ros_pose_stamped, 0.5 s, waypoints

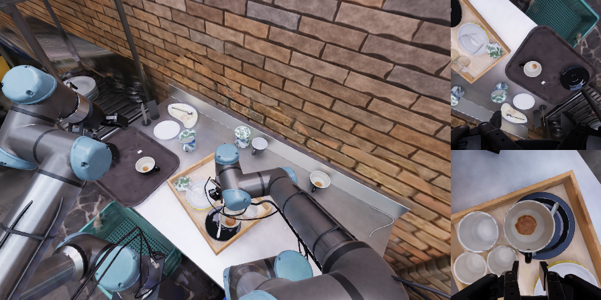R 281 -56 108, 0 0 -100, -29 96 0, 34. L 370 317 432, 49 -2 -87, 1 100 -2, 88. Camera -129 -56 958, 62 1 -79, 2 -100 1
right_pose: {position: {x: 0.2809, y: -0.0556, z: 0.1080}, orientation: {x: -0.145, y: 0.989, z: 0.002, w: 0.001}}
right_gripper: {position: 0.0337}
left_pose: {position: {x: 0.3700, y: 0.3174, z: 0.4317}, orientation: {x: 0.001, y: 0.968, z: -0.010, w: 0.251}}
left_gripper: {position: 0.0875}

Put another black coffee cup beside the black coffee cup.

right_pose: {position: {x: 0.2791, y: -0.0553, z: 0.0678}, orientation: {x: -0.149, y: 0.989, z: 0.001, w: -0.002}}
right_gripper: {position: 0.0000}
left_gripper: {position: 0.0876}
